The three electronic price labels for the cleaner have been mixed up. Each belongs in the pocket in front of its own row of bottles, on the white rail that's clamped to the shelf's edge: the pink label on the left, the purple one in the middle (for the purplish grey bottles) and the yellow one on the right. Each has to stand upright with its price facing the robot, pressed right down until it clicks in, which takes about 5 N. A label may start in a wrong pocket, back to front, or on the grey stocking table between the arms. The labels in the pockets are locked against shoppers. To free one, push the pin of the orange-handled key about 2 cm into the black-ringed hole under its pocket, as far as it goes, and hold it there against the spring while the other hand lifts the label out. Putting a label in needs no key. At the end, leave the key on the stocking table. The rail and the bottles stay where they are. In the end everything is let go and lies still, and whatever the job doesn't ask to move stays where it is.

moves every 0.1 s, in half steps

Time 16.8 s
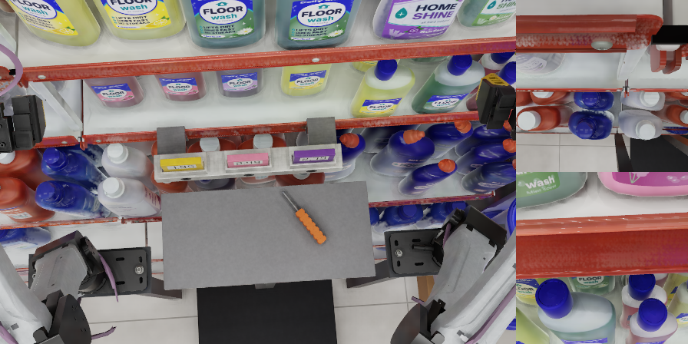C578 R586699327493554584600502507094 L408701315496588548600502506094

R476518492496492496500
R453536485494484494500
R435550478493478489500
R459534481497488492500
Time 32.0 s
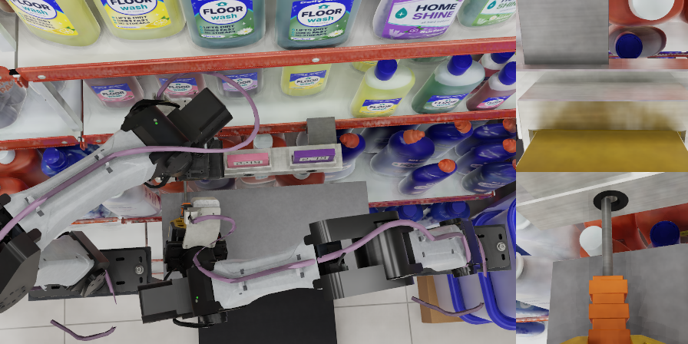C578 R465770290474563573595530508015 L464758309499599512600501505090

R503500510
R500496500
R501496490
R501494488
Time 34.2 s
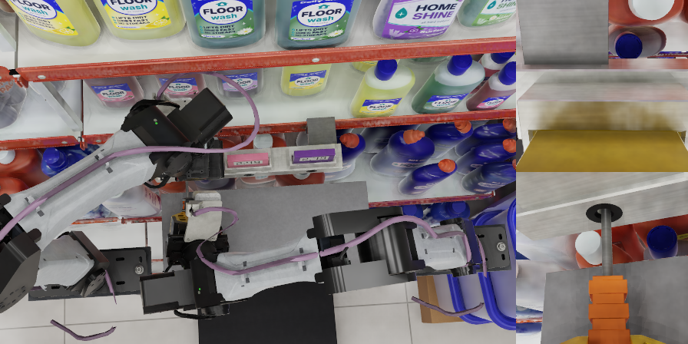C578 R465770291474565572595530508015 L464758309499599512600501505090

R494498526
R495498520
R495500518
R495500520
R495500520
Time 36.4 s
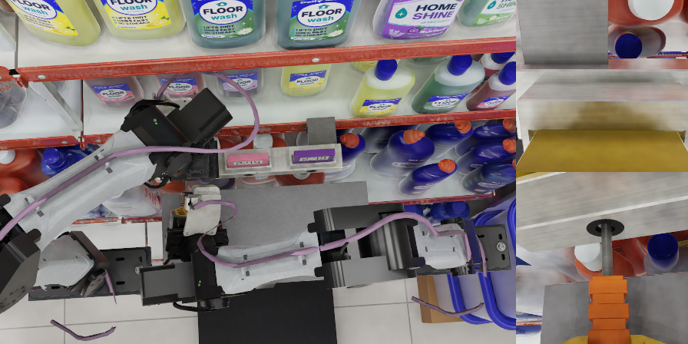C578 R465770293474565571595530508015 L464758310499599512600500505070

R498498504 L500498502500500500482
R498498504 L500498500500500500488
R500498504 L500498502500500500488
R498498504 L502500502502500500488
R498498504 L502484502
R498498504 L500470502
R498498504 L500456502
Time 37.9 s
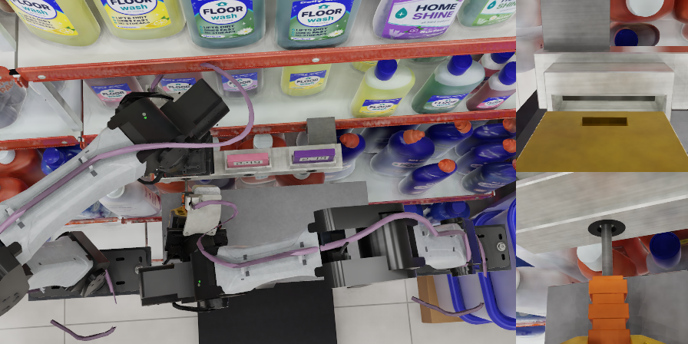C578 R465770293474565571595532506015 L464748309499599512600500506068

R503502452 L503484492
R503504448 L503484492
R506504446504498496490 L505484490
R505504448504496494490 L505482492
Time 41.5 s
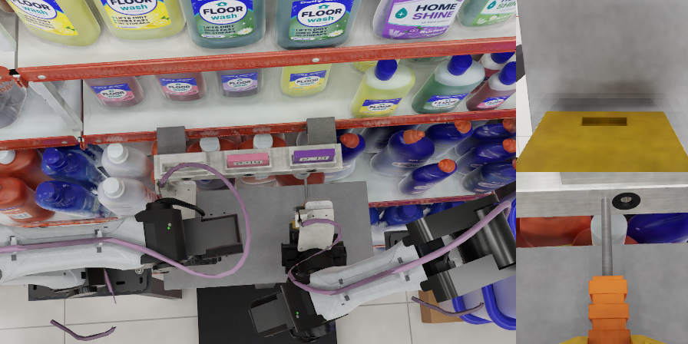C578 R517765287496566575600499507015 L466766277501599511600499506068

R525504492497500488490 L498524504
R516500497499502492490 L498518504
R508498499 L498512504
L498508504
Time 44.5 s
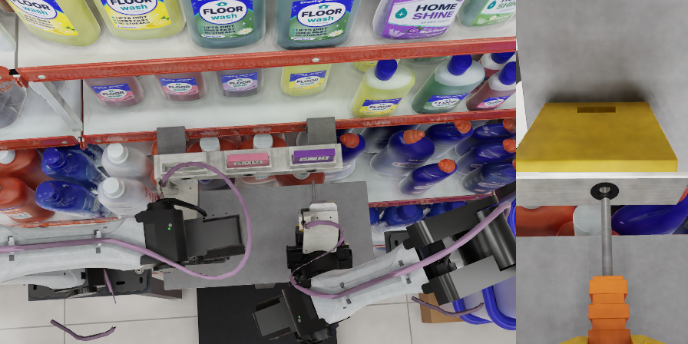C578 R520765286499567574600495506015 L468762278502599514600497505085

L522440536
L527452552497500508500
L525468550497502510500
L531474552497506508500
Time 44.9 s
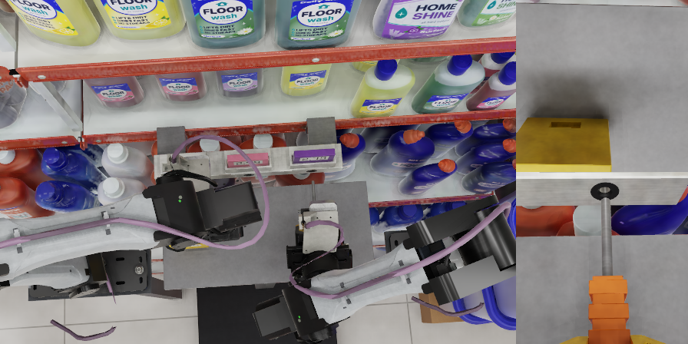C578 R520765286499567574600495506015 L473754286501599514600498508085

L536474555498508506500
L544474565498506506500
L535480546498506504500
R476500498 L535482546498506504500
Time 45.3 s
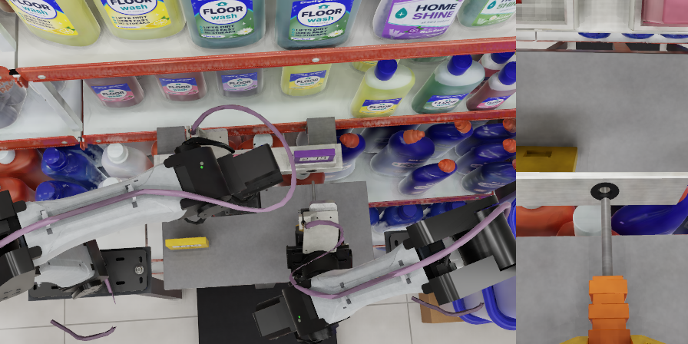C578 R519765286499567574600495506015 L480751295500599514600499507085

R452500497500500502490 L537480553498506504500
R432498497 L548476567
R454498503 L535484548
R450498505500500502490 L527492540496504502500
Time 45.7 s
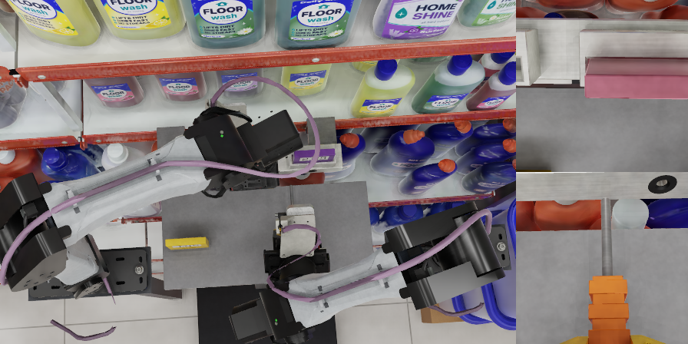C578 R510765285497568573600498506015 L487748304500599515600499507085

R442500502 L526496538496504504500
R438500502500500502490 L527496540
R434500504502498502490 L526506534
R439498506 L517514521
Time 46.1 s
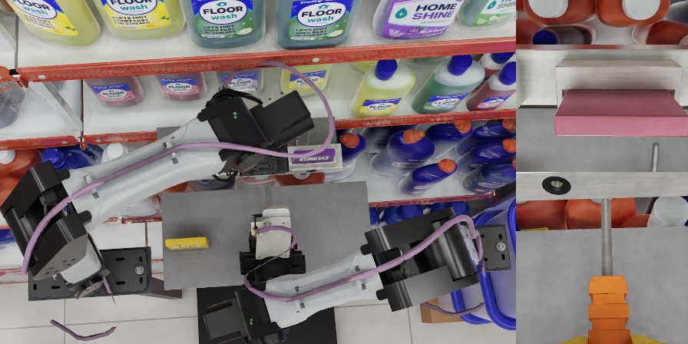C578 R499765284495568573600500507015 L490747310499599514600500506085

R443500506502500500490 L513516517
R461502511 L515520515
R483504519 L517522515
R497502518 L515528513
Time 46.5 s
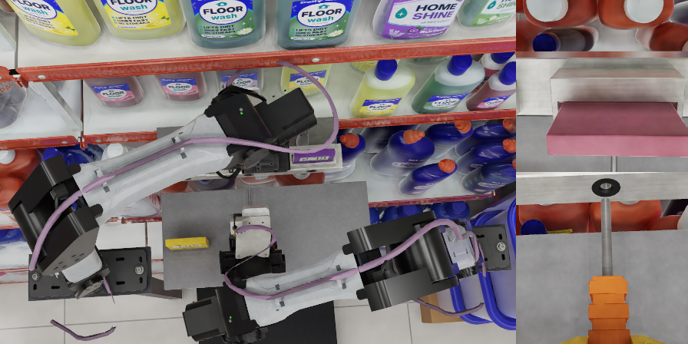C578 R493765285495568573600501507015 L491750311498599514600501505085

R499502514 L511534509
R497502508 L506534504
R498502506 L506532504
R498502506 L508530505
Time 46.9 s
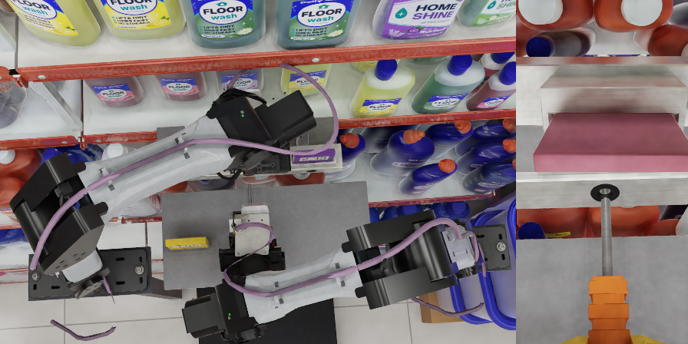C578 R493765285495568573600500507015 L491753311499599514600500505085

R498502506 L506530504
R498502506 L504532502
R498500504 L504532502
L506526504
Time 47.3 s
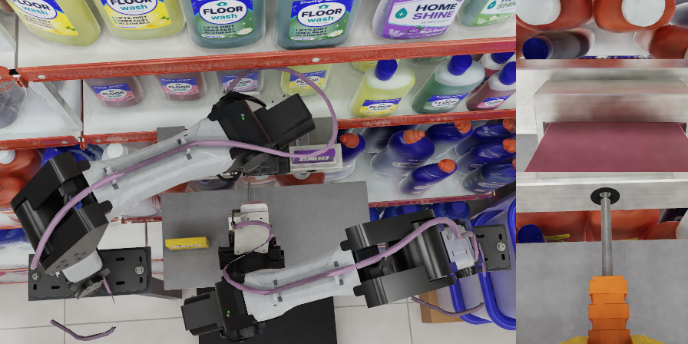C578 R492765286495568574600499507015 L491756311499599514600500505085

L506518504
L506514504
L504512502
L504512502
L504512502
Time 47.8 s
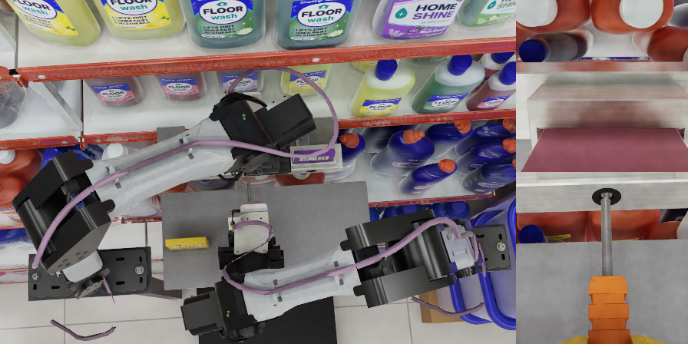C578 R492765286495568574600500507015 L491757312499599514600500505085

L502512502
L502506500
hold
hold
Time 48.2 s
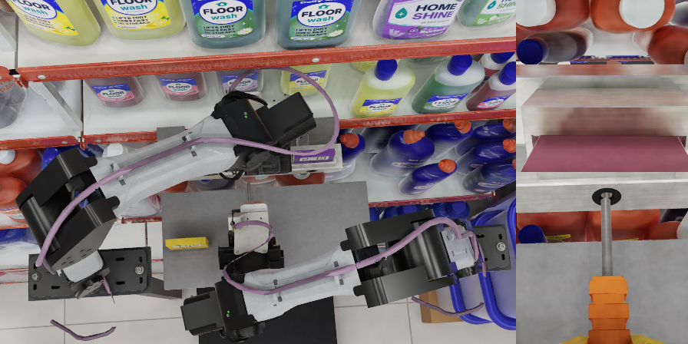C578 R492765286495568574600500507015 L492758312499599513600500505085

hold
hold
R502510502
R504522504502500500490
R506528506504500500490
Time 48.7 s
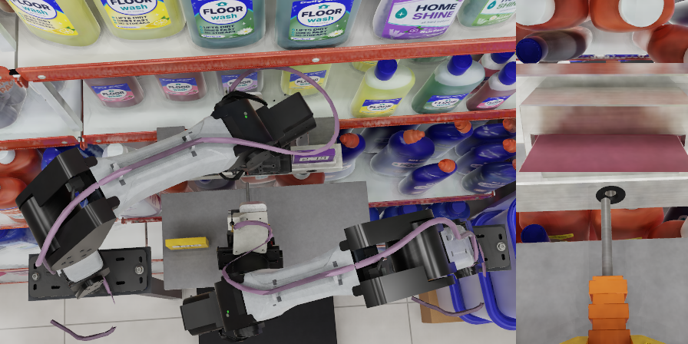C578 R492766286495567574600501507015 L492758312499599513600500505085

R509532511
R511528513
R509520515504500498490
R507514515
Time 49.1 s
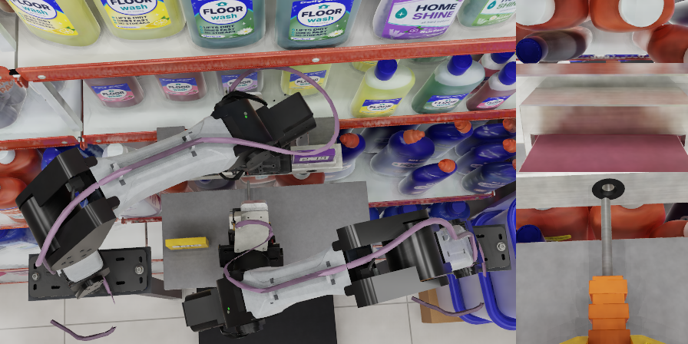C578 R492769288495566575600501506015 L492758312499599513600500505085

R507510515
R507508516
R509508519
R509508519
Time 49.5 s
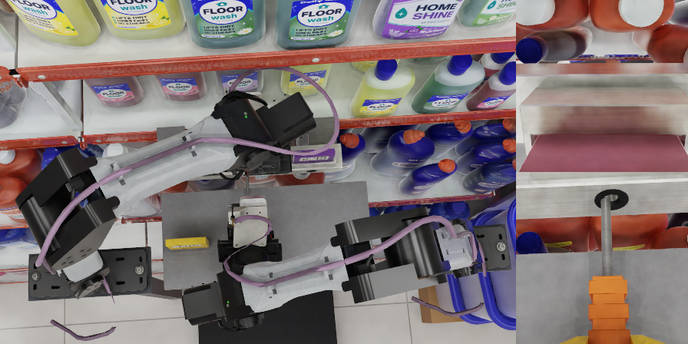C578 R492770290495566575600501506015 L492758312499599513600500505085

R509506519
R509504513
R509502513
R509500513
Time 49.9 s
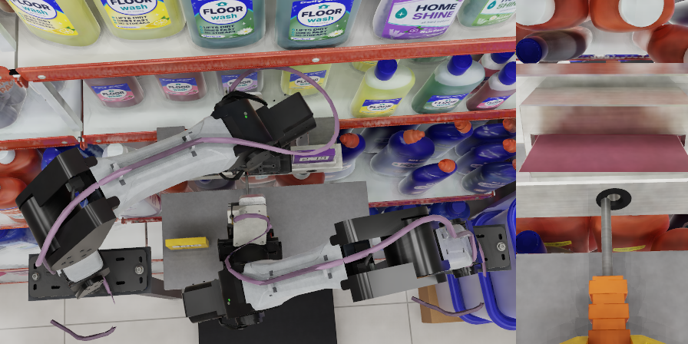C578 R491770290494566575600500508015 L492758312499599513600500505085

R509498513
R509498513
R509498513
R509498513
R509496513
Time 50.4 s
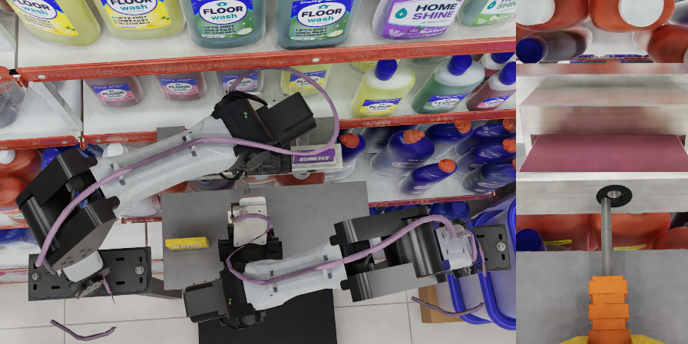C578 R492771290494566575600500508015 L492758312499599513600500505085

R509494513
R509494511
R509494511
R509494513
R509492511
R510492505
R510492501
R510492499
R511490493
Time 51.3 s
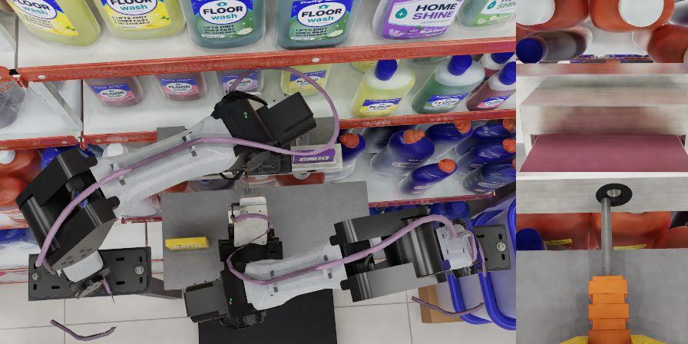C578 R492771290493566575600500508015 L492758312499599513600500505085

R511490487
R511490485
R509490485
R503492484
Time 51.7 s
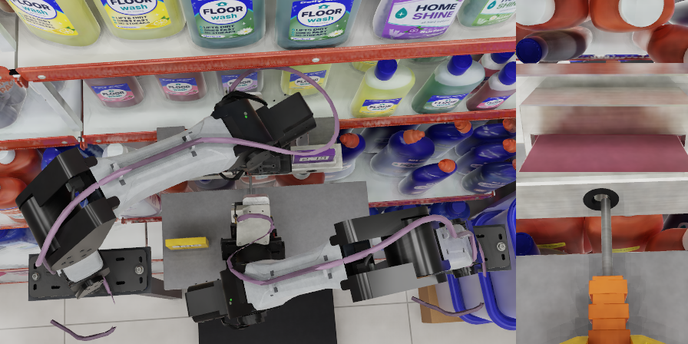C578 R493771291495566575600500506015 L492758312499599513600500505085

R501492484
R501492484
R501492484
R501494486
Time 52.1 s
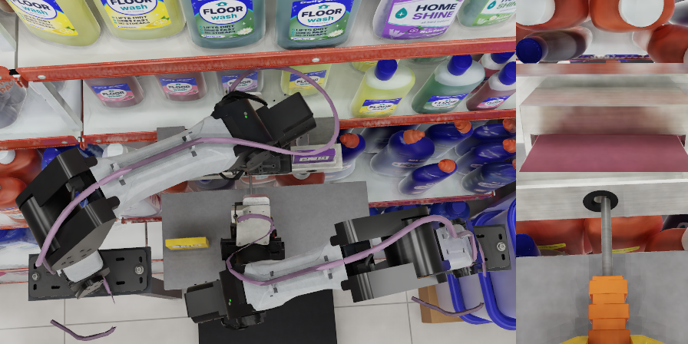C578 R493770290496565575600500506015 L492758312499599513600500505085

R503496488
R499500492
R494502494
R492502495
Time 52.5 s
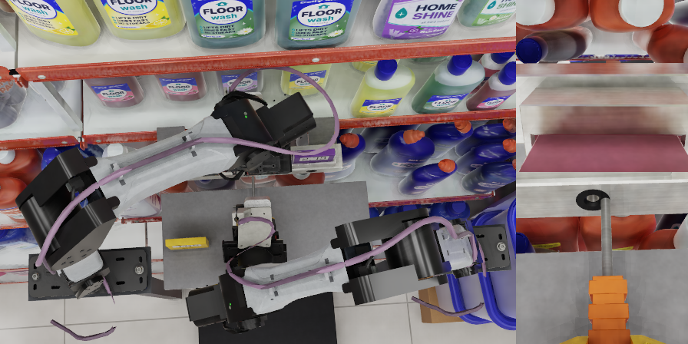C578 R494770289496565576600499506015 L492758312499599513600500505085

R494502496
R494502496
R496504498
R496504498
R496504500
R496504500
R498502500
hold
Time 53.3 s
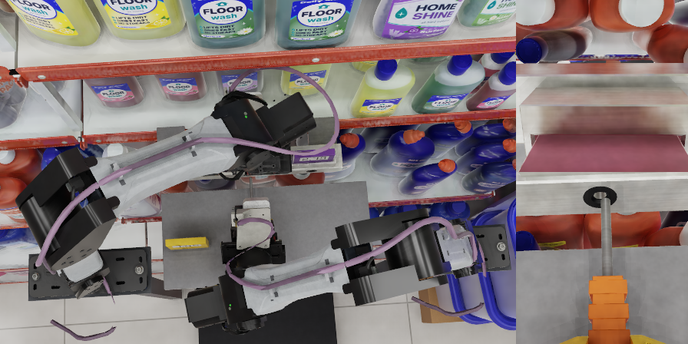C578 R493770289495565576600500506015 L492758312499599513600500505085

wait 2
R500502500
R500504500498500500490
R498504502
R498504504
R500504506
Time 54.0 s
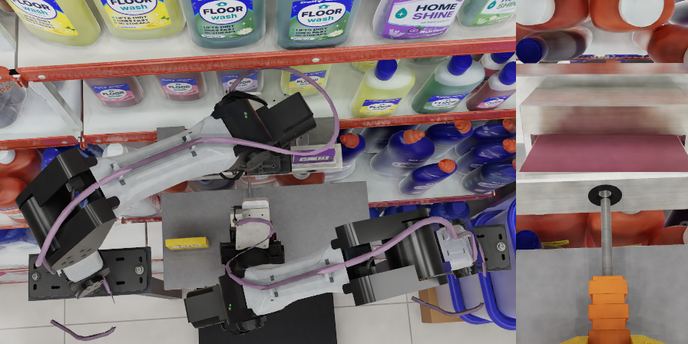C578 R492770289494565575600501507015 L492758312499599513600500505085

R499504510496500498490
R501504514
R503504518
R503502514
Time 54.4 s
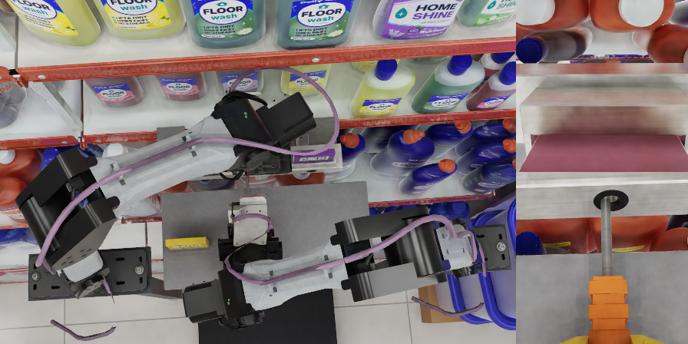C578 R492770290495566575600500507015 L492758312499599513600500505085

R505502508
R507500509
R507500509
R507500509
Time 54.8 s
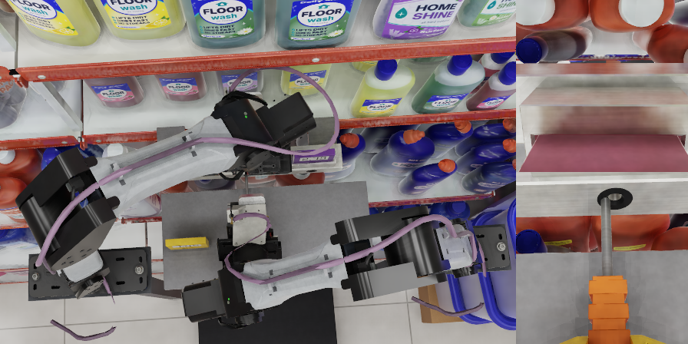C578 R491770290494567574600500508015 L492758312499599513600500505085

R507500509
R507500509
R507498509
R505496508
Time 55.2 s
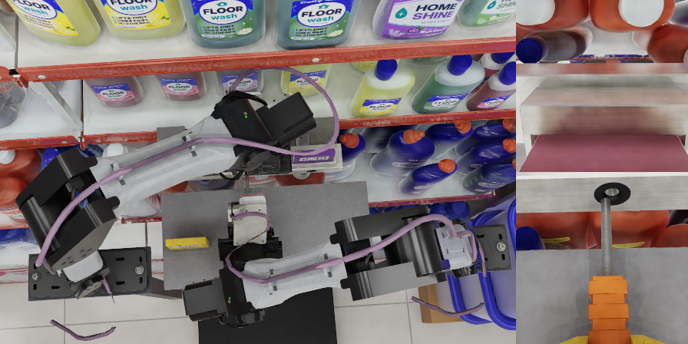C578 R492771290494567574600500508015 L492758312499599513600500505085

R506494506
R506494506
R506494506
R504494506
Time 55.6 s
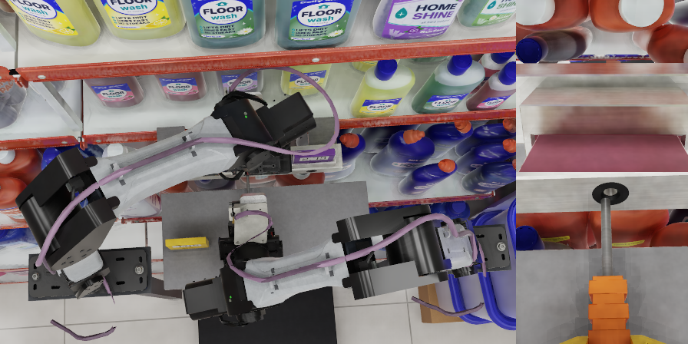C578 R492771290495568573600500507015 L492758312499599513600500505085

R504494506
R504494506
R504494506
R504494506
R504494506
R504494506
R504496506
R504496506
R502496506
R502496506
R502496504
R502496504
R502496506
R502496504
R502496504
R504494500
R506494494
R504494494
R503496480
R504496474
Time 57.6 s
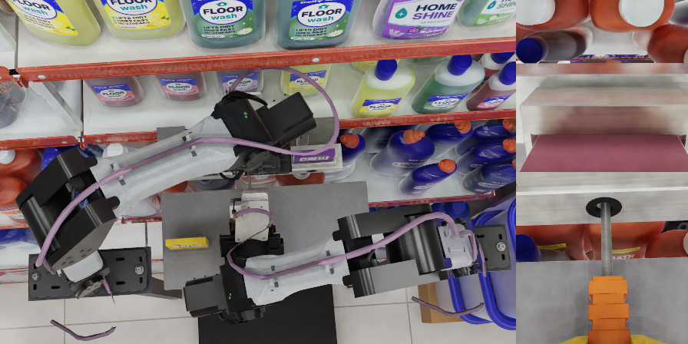C578 R492770292496567574600500506015 L492758312499599513600500505085

R504496474
R506496474
R506496476
R506496476
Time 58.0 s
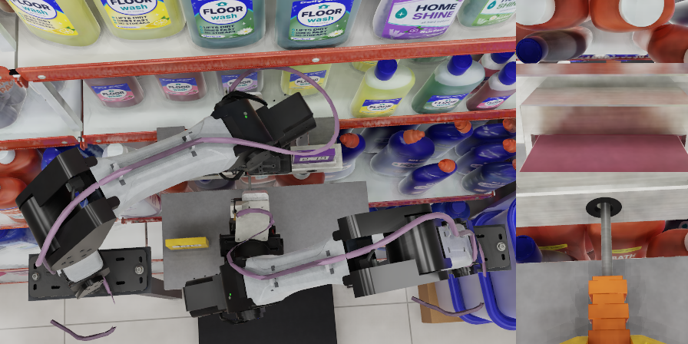C578 R492770292495567574600501505015 L492758312499599513600500505085

R506496476
R506496476
R507496480
R507496486
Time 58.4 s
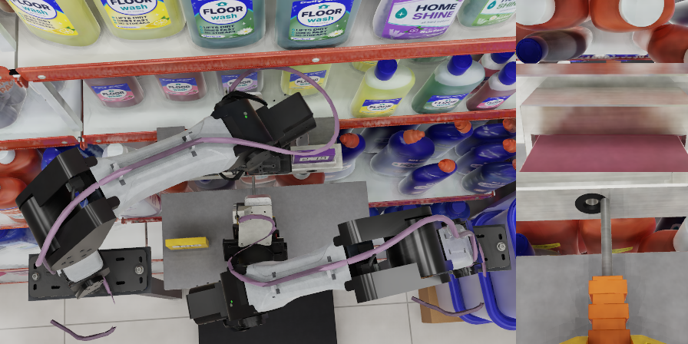C578 R495769290498565576600497506016 L492758312499599513600500505085

R493502491
R479508489493500510490
R477510488491500511490
R479512491491500511490
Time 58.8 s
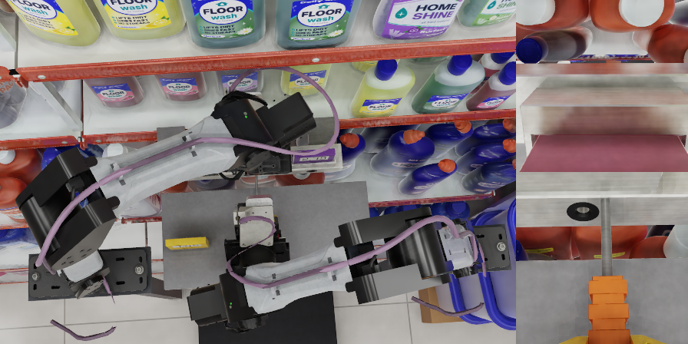C578 R495768290498564577600496506016 L492758312499599513600500505085

R483512491491500509490
R487512491493498508490
R492510493494498504490
R498506496
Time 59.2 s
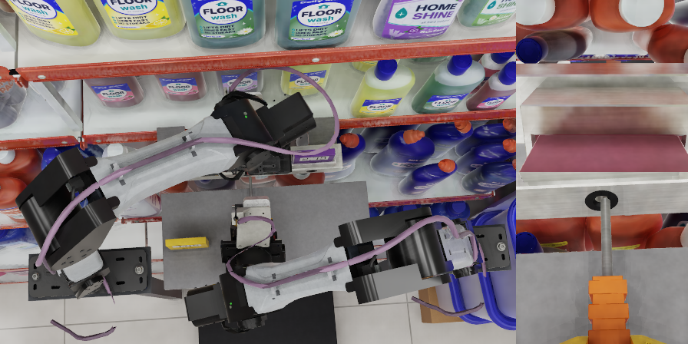C578 R493769289495566575600501506015 L492758312499599513600500505085

R504504498
R506502498
R506502500
R506500502
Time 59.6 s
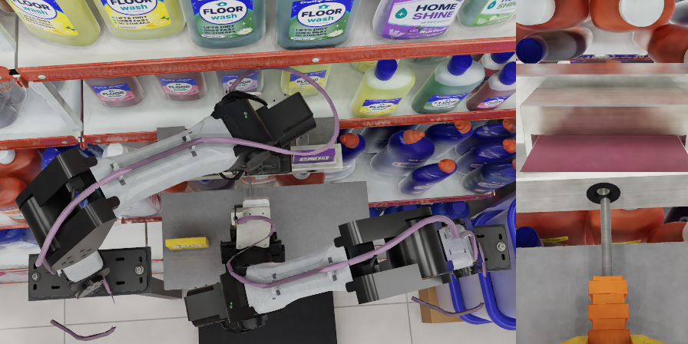C578 R493770289495567574600501506015 L492758312499599513600500505085

R504500502
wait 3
R500500502
R500502502502500500490
R498504504
R498504504
R495506510
R495506512
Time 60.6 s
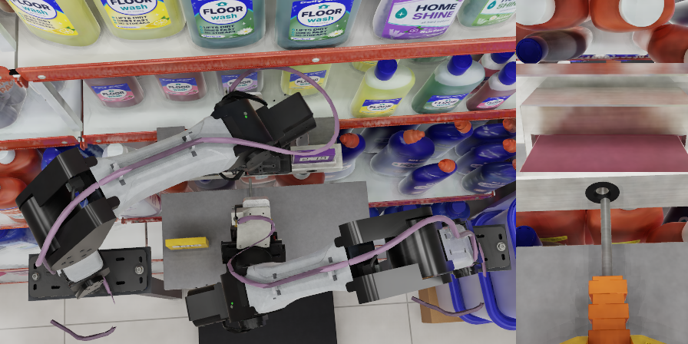C578 R493770289495567574600500507015 L492758312499599513600500505085

R497504516
R497504520
R497502518
R495500512
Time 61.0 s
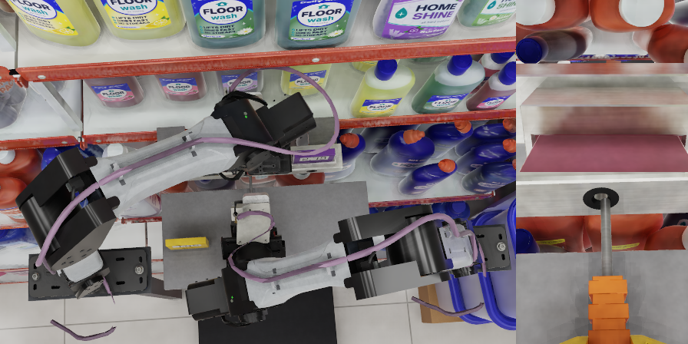C578 R493771291495567574600500507015 L492758312499599513600500505085

R495498508
R495498508
R497496508
R497496508
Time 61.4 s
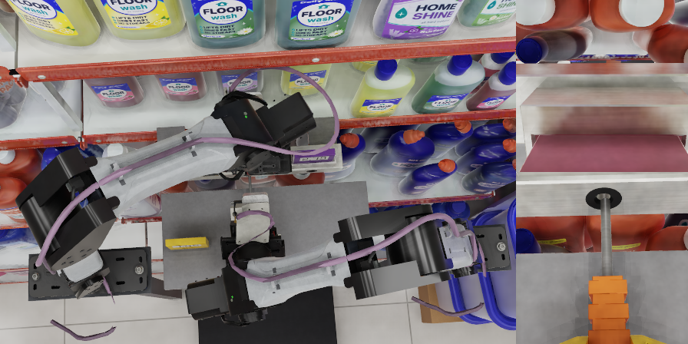C578 R493771291495567574600500507015 L492758312499599513600500505085

R498496506
R498498506
R500498504
R500498504
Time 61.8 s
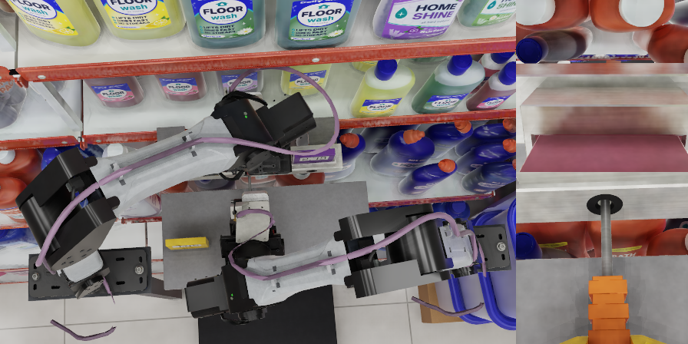C578 R492770291495567574600500507015 L492758312499599513600500505085

hold
hold
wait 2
R500500506
R499500512
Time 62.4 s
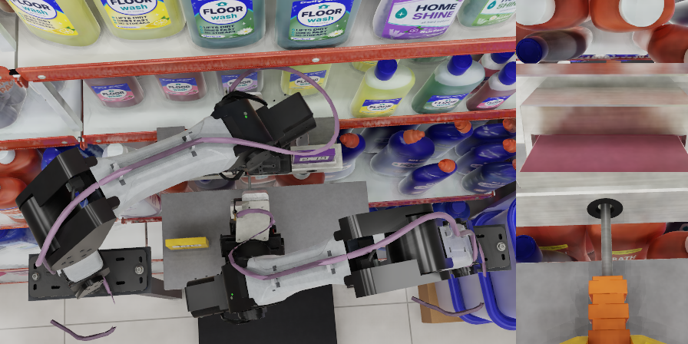C578 R493770292495566575600500507015 L492758312499599513600500505085

R499500518
R499498520
R499498516
R499498516
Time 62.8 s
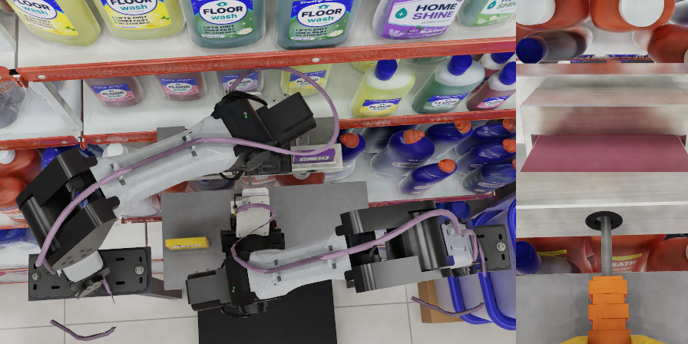C578 R493771294494566575600500507015 L492758312499599513600500505085

R499496520
R499498520
R497498516
R497498514
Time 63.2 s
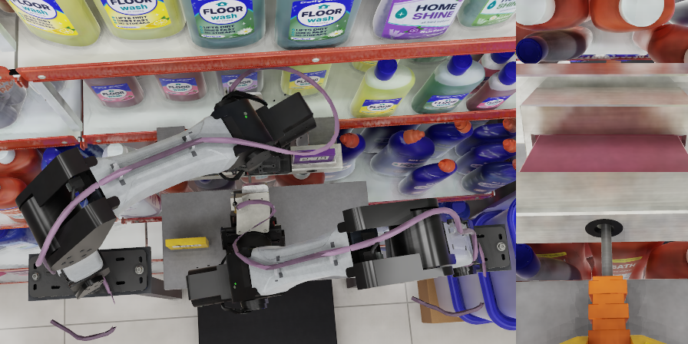C578 R493771295494567574600500508015 L492758312499599513600500505085

R497498514
R497498514
R497498514
R497498514
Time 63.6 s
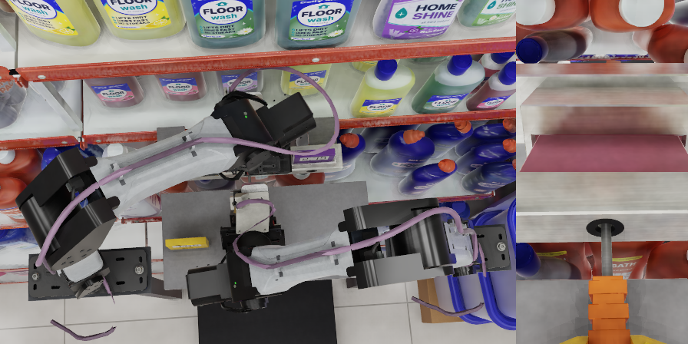C578 R493771295494567574600500508015 L492758312499599513600500505085

R497498512
R497498512
R499498512
R499498512
R499498512
R499498512
R499498512
R499498512 L500500500500500500469
R499498512 L500500500500500500469
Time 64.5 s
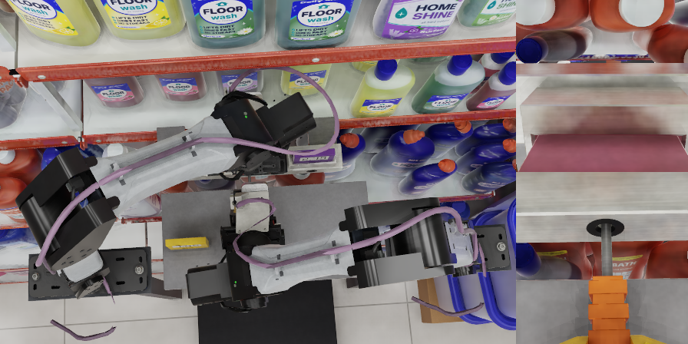C578 R492770295494568573600500508015 L492758312499599513600500505069

R499498512 L500500500500500500484
R499498512 L498500500500500502488
R499498512 L498500500500500500488
R499498512 L498500500500500500488
R499498512 L498486500
R499498512 L498472500
R499498512 L498458500
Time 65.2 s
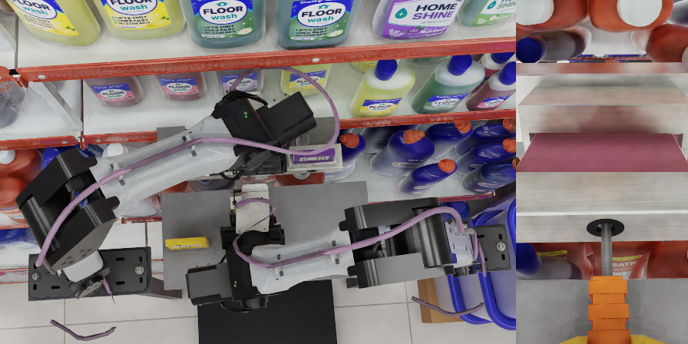C578 R492770295494568573600500508015 L492757312499599513600500505068

R499498512 L498446500
R499498512 L498440500
R499498512 L498438500
R500498504 L468446498
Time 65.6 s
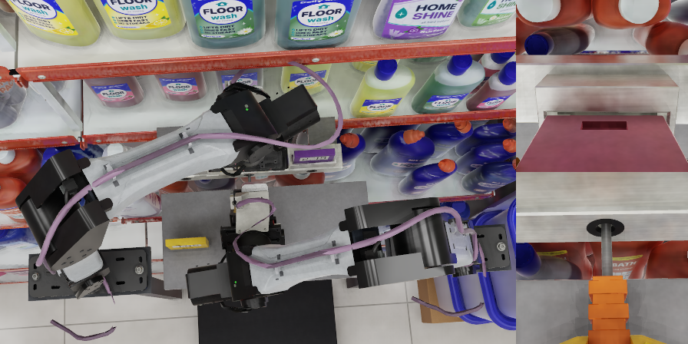C578 R492770295494568573600500508015 L492751312498599512600502505068

R500498498 L440454498
R501498492 L422460497
R501498486 L414470498
R501498478 L416482496
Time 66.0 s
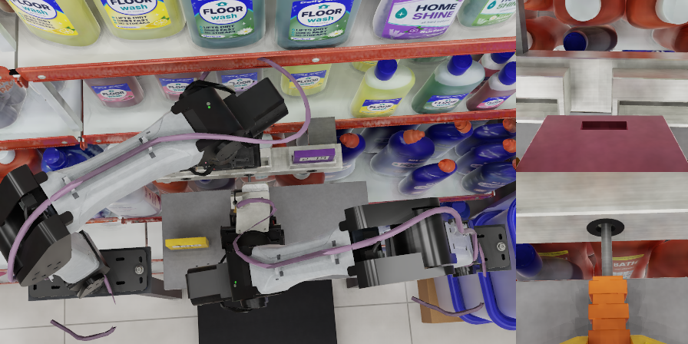C578 R492770295494568573600501507015 L479747311497599512600502507068

R502498474 L420492497
R504498466504502496490 L426496499502506496490
R505500462504500494490 L434498500502506494490
R507502458504500494490 L458504501502506494490
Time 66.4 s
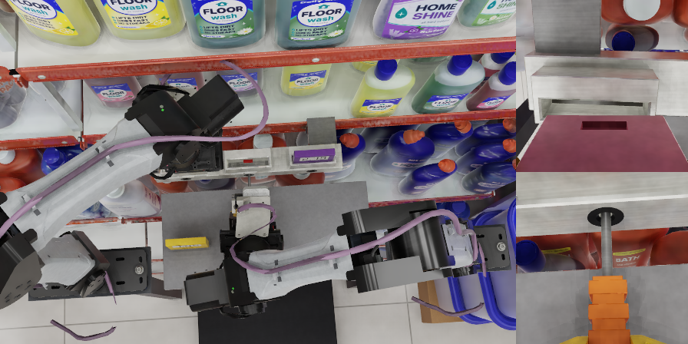C578 R492770292494568574600503505015 L465748310495599511600504508068

R509502453505498492490 L482506503505506492490
R509502458505498492490 L504506506505506490490
R508502466505498492490 L509504509505504490490
R510508473503498492490 L511500511507502488490
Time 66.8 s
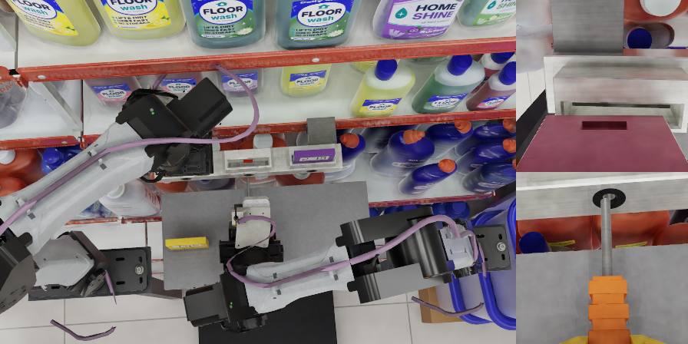C578 R492769289493566575600504505015 L463751309495599510600505506068

R512512473503498490490 L513500509507502488490
R514494471501498490490 L511498509505502488490
R518474471501498490490 L513492509505502488490
R546474475501498488490 L513490509505500490490
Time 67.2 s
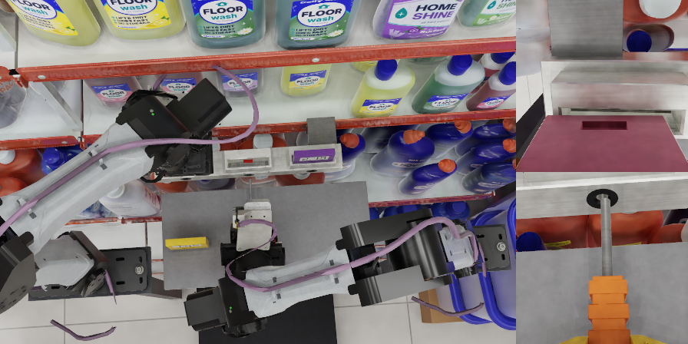C578 R493767288495566575600503505015 L463752310495599511600505505068

R574478479501498488490 L514490507505500490490
R569484481499496490490 L514490507505500490490
R579494483499498490490 L512490507505500490490
R577500483499498492490 L510492505503500492490
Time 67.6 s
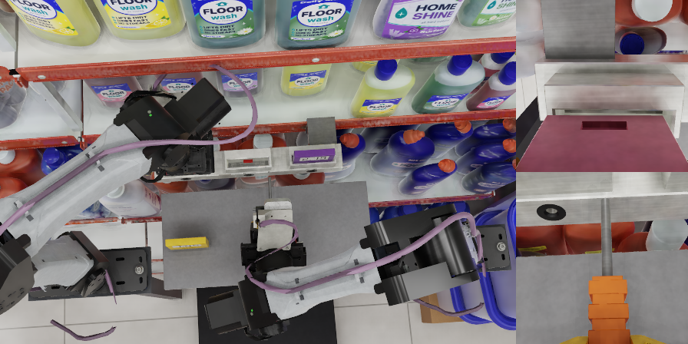C578 R503764288496565576600500505015 L464751310498599512600502505068

R581504483499498490490 L506496502
R569504483497498492490
R557504482494500494490
R551506483494500494490
